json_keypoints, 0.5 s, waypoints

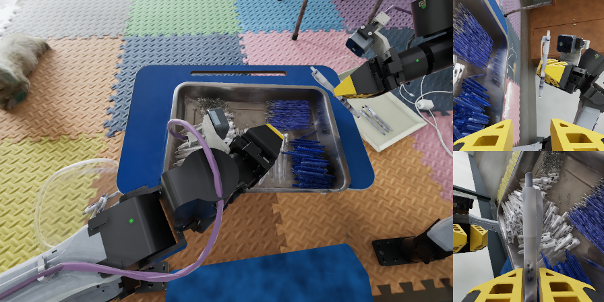R 300 -97 151, -5 89 -45, 45 -39 -80, 7. L 199 64 152, 66 -73 -17, 3 -20 98, 23. Camera 20 170 474, 45 -8 -89, -9 -99 5
{"right": {"points": [306.1, -203.6, 205.7, 294.2, -91.7, 161.9, 306.5, -102.1, 140.3]}, "left": {"points": [119.5, 151.3, 172.5, 199.7, 59.5, 173.2, 198.2, 68.0, 130.8]}}

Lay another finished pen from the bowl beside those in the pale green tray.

{"right": {"points": [294.9, -266.9, 207.1, 317.4, -173.2, 134.8, 328.9, -186.0, 124.6]}, "left": {"points": [121.3, 154.3, 173.6, 203.7, 64.4, 174.4, 201.9, 72.8, 132.1]}}
